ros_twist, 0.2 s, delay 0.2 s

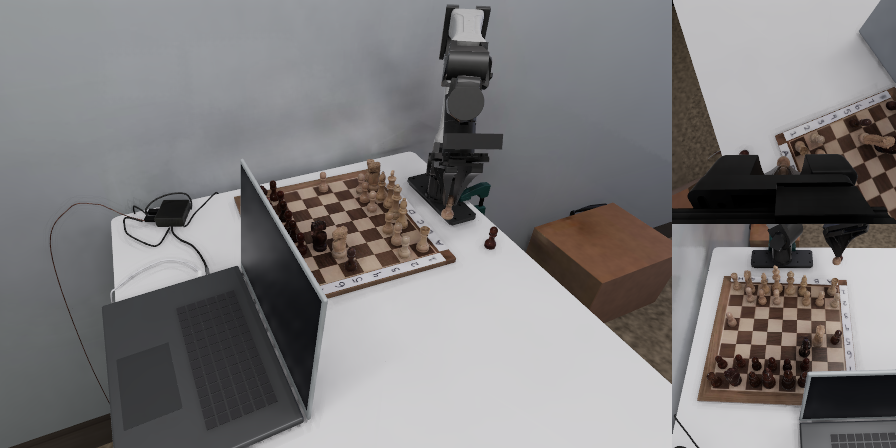R 94 149 127, 20 44 -87, 91 -40 1, 14. Camera 584 732 644, -31 -72 -62, -92 39 0

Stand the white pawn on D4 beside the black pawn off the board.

twist: {linear: {x: -0.046, y: 0.025, z: -0.121}, angular: {x: -0.02, y: 0.02, z: 0.32}}
gripper: {position: 0.000}
